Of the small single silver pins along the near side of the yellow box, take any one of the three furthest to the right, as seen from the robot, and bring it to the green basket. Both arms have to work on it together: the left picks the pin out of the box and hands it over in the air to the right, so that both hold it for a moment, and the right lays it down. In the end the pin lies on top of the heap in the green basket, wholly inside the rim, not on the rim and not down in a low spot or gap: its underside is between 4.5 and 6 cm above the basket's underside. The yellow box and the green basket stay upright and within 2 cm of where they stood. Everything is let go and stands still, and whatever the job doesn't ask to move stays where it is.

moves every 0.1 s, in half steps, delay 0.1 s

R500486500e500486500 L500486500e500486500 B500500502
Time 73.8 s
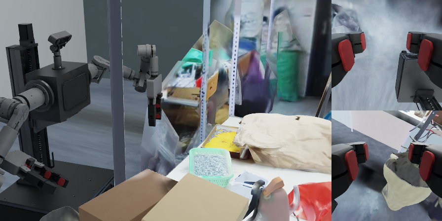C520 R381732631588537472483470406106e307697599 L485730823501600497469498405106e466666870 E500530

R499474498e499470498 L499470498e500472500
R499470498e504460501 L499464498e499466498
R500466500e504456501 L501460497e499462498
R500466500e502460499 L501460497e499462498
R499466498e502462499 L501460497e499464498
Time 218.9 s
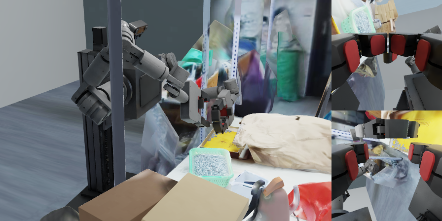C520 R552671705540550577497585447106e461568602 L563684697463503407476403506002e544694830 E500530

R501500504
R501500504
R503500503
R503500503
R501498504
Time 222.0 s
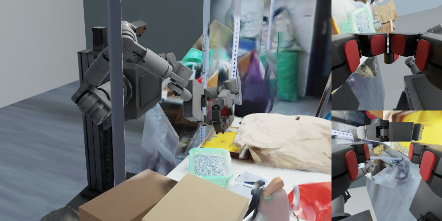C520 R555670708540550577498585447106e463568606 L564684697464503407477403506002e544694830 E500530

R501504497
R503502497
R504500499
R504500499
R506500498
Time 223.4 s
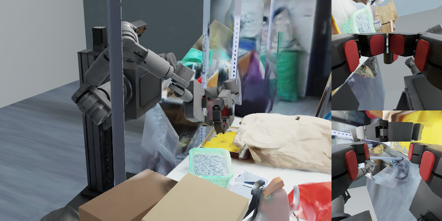C520 R555671707539550578497585447106e464568606 L564685697464503407477403506002e544694830 E500530

R496502501
R496502500
R496502500
R496502501
R496500501
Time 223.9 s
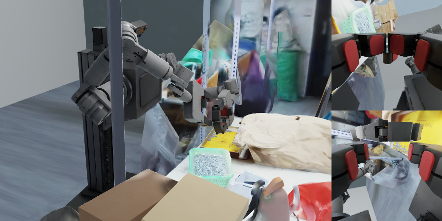C520 R554671707539550577498585447106e464568606 L563685697464503407477403506002e544694830 E500530

R496500501
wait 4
R498500501
R496502501
R494502502
R494500502
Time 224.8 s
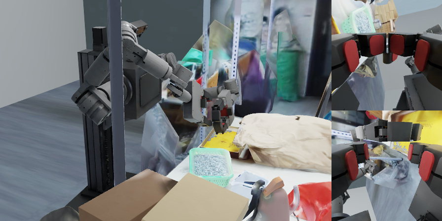C520 R554672707540550577498585447106e464568605 L563684697464503407477403506002e544694830 E500530

R494500502
R496500501
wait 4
R502502499
R504504499
R504502499
R506498498
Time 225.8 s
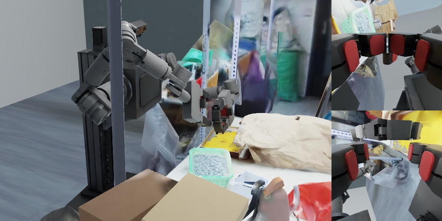C520 R554671707540549577498585447106e463568605 L563684697464503407477403506002e544694830 E500530

R507498497
R507500497
R506500498
R504500499
R504500499
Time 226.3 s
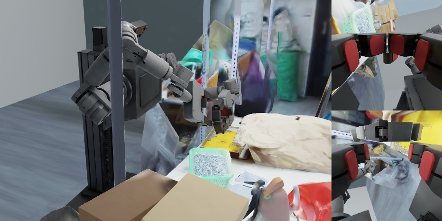C520 R555671707540549577498585447106e464568605 L564684697464503407477403506002e544694830 E500530

R506498498
R506498498
R506500498
R506500498
R506500498
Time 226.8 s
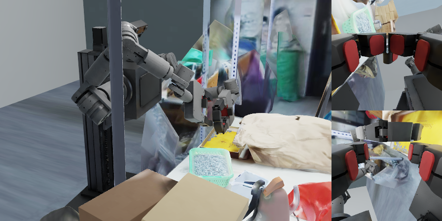C520 R555671707539550578497585447106e465568606 L564685697464503407477403506002e544694830 E500530

R506500498
R506500498
R507500495
R507498495
R507498497
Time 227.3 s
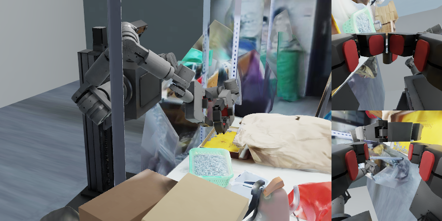C520 R556671707539549578497585448106e465569606 L565685697464503407477403506002e544694830 E500530

R506500498 L496500500
R504500499
L496500501
hold
R503500497 L496500501
R503500497 L496500501
L496500500
L496500500
L496500501
L496498501
L496500500
L496500501
R504500499 L496500501
L496500501
R496502500 L496500501
R490502502 L496500500
R488502502 L496500500
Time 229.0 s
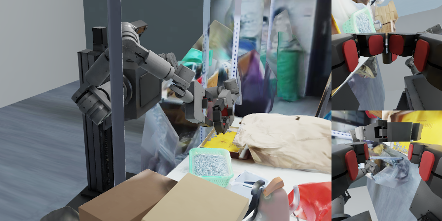C520 R555672707539550578497585447106e465569606 L564685697464503407477403506002e544694830 E500530

R489504504
R491502504
R494500502
R497500497
R496500491
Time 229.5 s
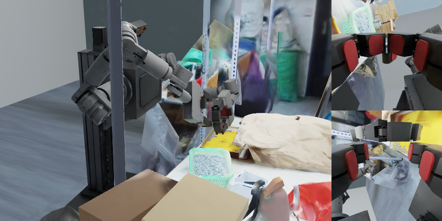C520 R554672707540550577498585447106e464568605 L563685697463503407477403506002e544694830 E500530

R496500491
R502498495
R505498496
R506498498
R506500498
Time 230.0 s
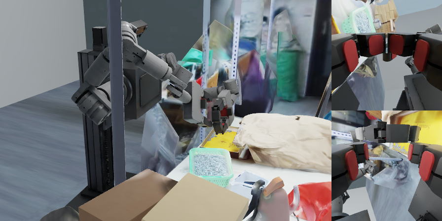C520 R555671705540549577498585447106e463568604 L563685697463503407477403506002e544694830 E500530

R504500499
R504500499
R504498499
R504498499
R506500498
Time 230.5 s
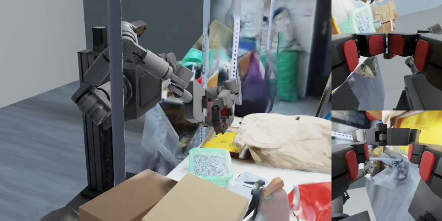C520 R556671705541549577498585447106e464568605 L563685697463503407477403506002e544694830 E500530

R504500499
hold
R501500502
R501500504
R501500504
R501500504
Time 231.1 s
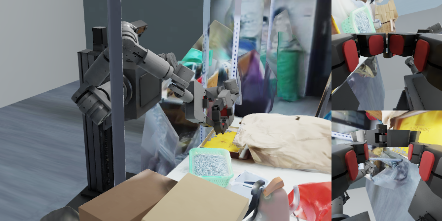C520 R557671705541549577498585447106e464568605 L563685697463503407477403506002e544694830 E500530

R502500506e501496513
Re500496511
hold
hold
hold
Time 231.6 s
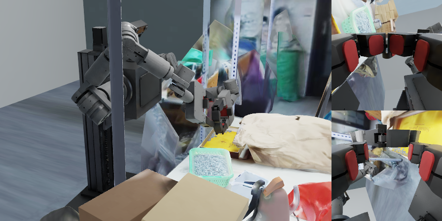C520 R557671705540550577497584447106e465568607 L563685697463503407477403506002e544694830 E500530

hold
R501500502
R503500503
R502500506
R503500503
R504500500
R504498500
R504498500
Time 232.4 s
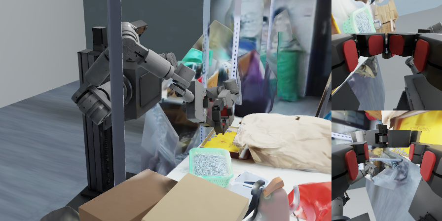C520 R558671706540550577497585447106e465568607 L564685697464503407476403506001e544694830 E500530

R504498500
R504500500
R504500500
R504500500
R504498500
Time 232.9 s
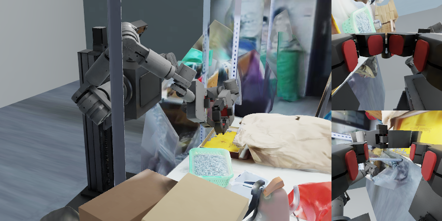C520 R558671706540550577497585447106e466568608 L564685697464503407476403506001e544694830 E500530

R506498498
R506498498
hold
hold
hold
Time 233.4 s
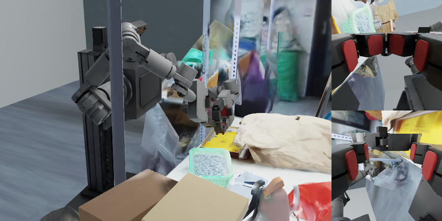C520 R560671706540550577498585447106e466569608 L563685697464503407476403506001e544694830 E500530

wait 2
R495500493
R493500488
R496498491
R493500498
R486502503
R486502503
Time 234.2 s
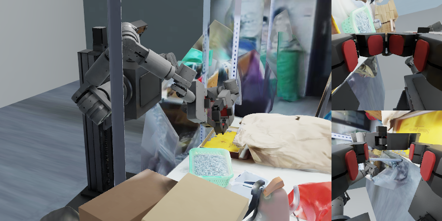C520 R557671705540550577498585447106e465568607 L563685697464503407476403506001e544694830 E500530

R489502504
R491502504
R491502504
R493500503
R494500502
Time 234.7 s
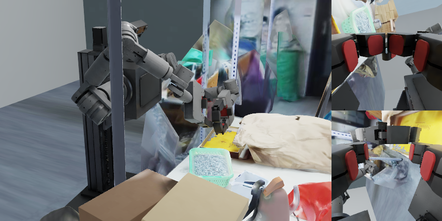C520 R555671706540550577498585447106e464568606 L563685697464503407476403506001e544694830 E500530

R494502502
R494502502
R495500504
R495500504
R495502504
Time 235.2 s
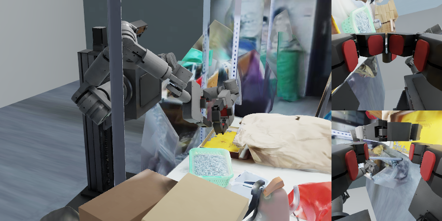C520 R554671707540550577498585447106e463567606 L563685697464503407476403506001e544694830 E500530

R497502503
R497500503
R496500501
R496502501
R497502503
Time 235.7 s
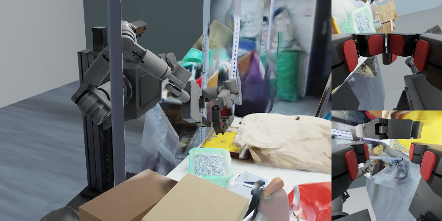C520 R553672707540550577498585447106e463567606 L563685697464503407476403506001e544694830 E500530

R501500502
hold
R504500499
R504498500
hold
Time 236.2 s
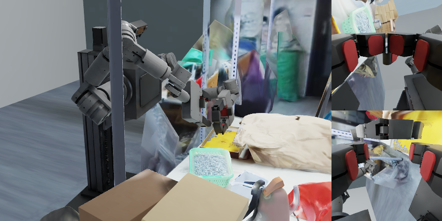C520 R553671708540549577498585447106e463567606 L563685697464503407476403506001e544694830 E500530

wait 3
R501502497
R503504497
R503502497
R504500499
R504500499
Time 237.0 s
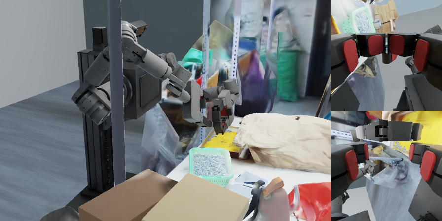C520 R554671707541549577498585447106e463568606 L563685697464503407476403506001e544694830 E500530

R506500498
R506498498
R506498498
R503500497
R504500499
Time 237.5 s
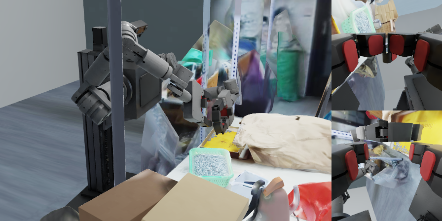C520 R555671707540549577498585447106e464568606 L563685697464503407476403506001e544694830 E500530

R504500499
R506498498
R506498498
R506500498
R506500498
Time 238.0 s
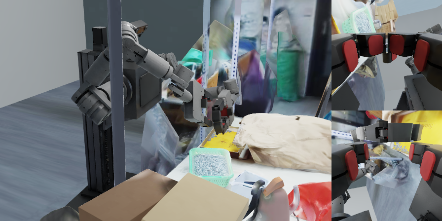C520 R555671707539549577497585447106e464568607 L564685697464503407476403506001e544694830 E500530

R506498498
R503500497
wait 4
R504500499
R506498498
R506500498
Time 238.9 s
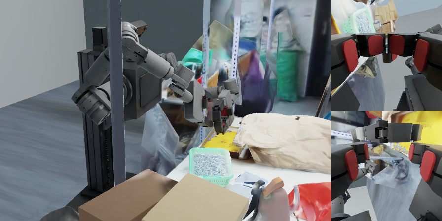C520 R555671707539550578497585447106e465568607 L564685697464503407476403506001e544694830 E500530

R507500497
R506500498
R506500498
R506500498
R506498498
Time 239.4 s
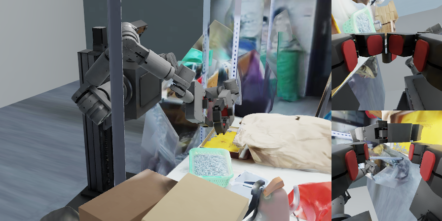C520 R556672707539550578496585448106e466569607 L564685697465503407476403506001e544694830 E500530

R505498496
R503500497
hold
R504500499
R504500499
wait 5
R503500497
hold
hold
hold
R506498498
R507498497
R507498497
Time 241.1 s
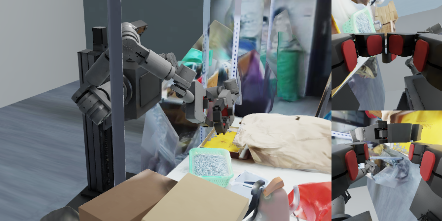C520 R556672707538550578496585448106e466569607 L565684696465503406476403506001e544694830 E500530

R507498497
R507498497
R507498497 L496500501
R507500495 L496500501
R509498495 L496500501
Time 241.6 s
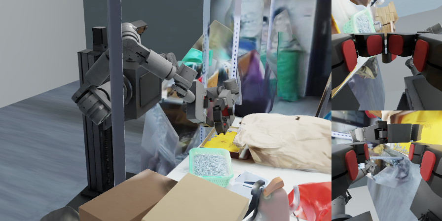C520 R557671707538550578496585448106e466569608 L565684696465503406476403506001e544694830 E500530

R509498496 L496500500
R509498496 L496500500
R509498495 L494502502
R507498495 L494502502
R506500498 L494500502
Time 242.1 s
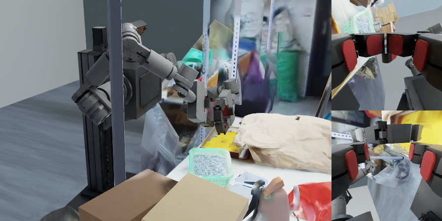C520 R558671707538550578495585448106e467569608 L565684696465503406476403506001e544694830 E500530

R506500498 L494500500
R505500496 L494502500
R505500496 L494502502
R505498496 L494500502
R507498495 L494500500
R506500498 L494500500
R505500496 L494502502
R507500495 L494502502
R506500498 L494500500
R505498496 L494500502
R505498496 L494502502
R507498497 L494502500
R509498496 L494500500
R510498494 L494500502
R510498494 L494502502
R509498496 L494502502
R507500495 L494502502
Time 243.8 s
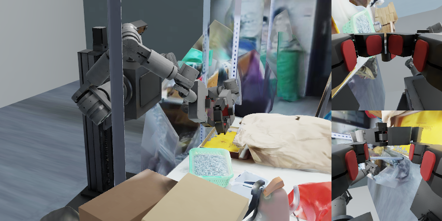C520 R560671706539550578497585447106e467569608 L564684697464503407476403506001e544694830 E500530

R509498495 L494502500
hold
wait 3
R500500496
R503500492
R504500494
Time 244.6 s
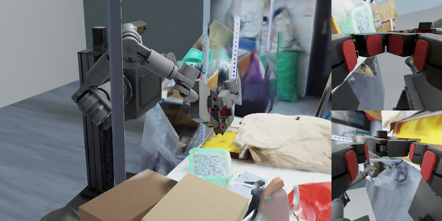C520 R562670704540550577498585447106e467569608 L563685697463503407477403506001e544694830 E500530

R505498496
R507498495
R509500496
R507500497
R506498498
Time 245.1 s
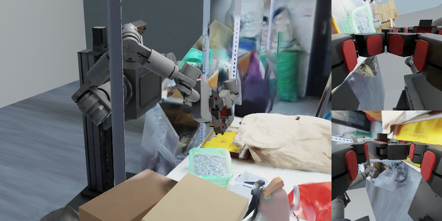C520 R564669703541549577498585447106e468570608 L563685697463503407477403506001e544694830 E500530

R506498498
R506498498
R506500498
R506500498
R506500498e500498511
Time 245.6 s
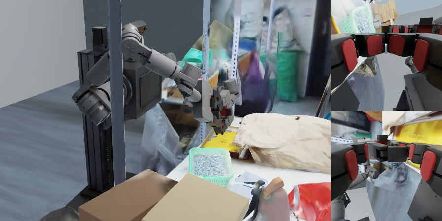C520 R565669702541549577498585447106e468570608 L563685697463503407477403506001e544694830 E500530

Re501498513
R504500499
R504500499
R506498498
hold
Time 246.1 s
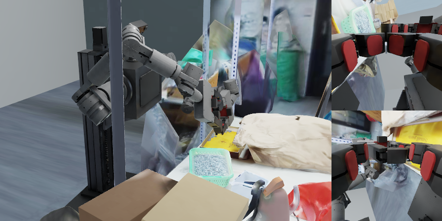C520 R567669702541549577498585447106e469570609 L563685697463503407477403506001e544694830 E500530

R501500502
R500502504
hold
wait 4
R494498490502500499500 L498498501
R488496479504500499500 L498494501498500501500
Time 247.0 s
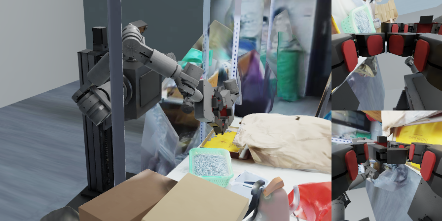C520 R566669702540549577498585447106e469570608 L563685697463503407477403506001e544694830 E500530

R484494476506500498500 L500494500496500501500
R488496481 L500494500
R485496484504500499500 L498492501496502501500
R480494486506498498500 L498490501494502502500
R477492485506498498500 L498488501493502503500
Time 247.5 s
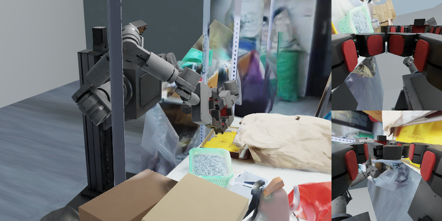C520 R562668696541545579500587450106e467571602 L562683697463499407478403510001e543695829 E500530

R475494486506500498500 L498486501493502503500
R483496489 L498490501
R485500501506500498460 L498490501496500501500
R479506512507498497460 L498488501494502502500
R478506515507498497460 L498486501493502503500
